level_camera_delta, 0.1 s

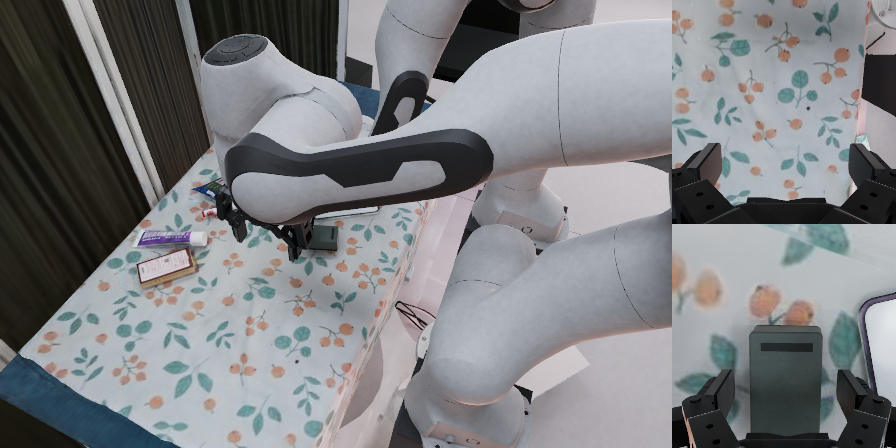R -69 856 710, -8 100 1, 7 -1 100, 67. L -107 601 471, 0 100 -1, 91 0 -40, 85. Camera 898, 0 76 65, 100 0 0

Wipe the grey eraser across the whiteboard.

R500475500500500499506
